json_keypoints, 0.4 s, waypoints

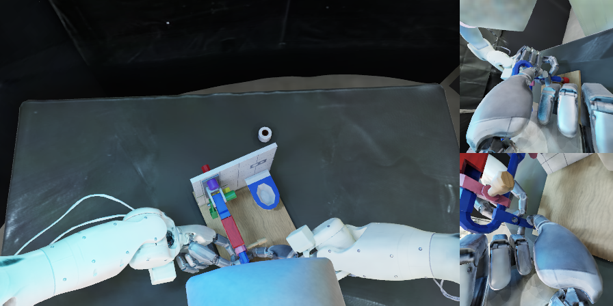R 248 17 71, 42 88 -25, 90 -44 -3, 14, tips -39 -85 195, -36 -104 194, -20 -77 98, -1 -80 91, 17 -86 81. L 241 38 103, -66 -71 -25, 41 -6 -91, 13, tips -42 87 192, -42 108 192, -20 75 101, 1 78 94, 18 84 83. Camera 176 51 1037, 33 -2 -94, -6 -100 0
{"right": {"points": [198.3, -87.8, 100.5, 233.0, 24.6, 71.4, 263.5, 9.8, 70.4], "thumb": [-38.7, -84.9, 194.6], "index": [-36.1, -104.2, 193.9], "middle": [-20.4, -77.1, 98.0], "ring": [-0.7, -80.1, 91.2], "little": [16.9, -86.3, 80.9]}, "left": {"points": [320.1, 122.8, 133.1, 248.0, 36.5, 87.8, 234.3, 38.5, 118.3], "thumb": [-41.9, 86.6, 192.2], "index": [-41.5, 107.7, 192.2], "middle": [-20.3, 75.3, 100.7], "ring": [0.6, 77.6, 94.5], "little": [18.3, 83.7, 82.6]}}

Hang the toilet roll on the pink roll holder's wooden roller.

{"right": {"points": [196.7, -87.8, 100.3, 223.9, 28.2, 71.3, 269.2, 6.3, 69.9], "thumb": [-42.3, -77.4, 198.2], "index": [-38.1, -110.1, 196.5], "middle": [-20.3, -76.9, 98.2], "ring": [-0.6, -80.0, 91.3]}, "left": {"points": [321.4, 122.8, 133.8, 252.5, 36.2, 81.5, 232.5, 39.0, 125.8], "thumb": [-45.1, 81.3, 195.0], "index": [-43.5, 112.8, 194.6], "ring": [0.5, 77.7, 94.3]}}
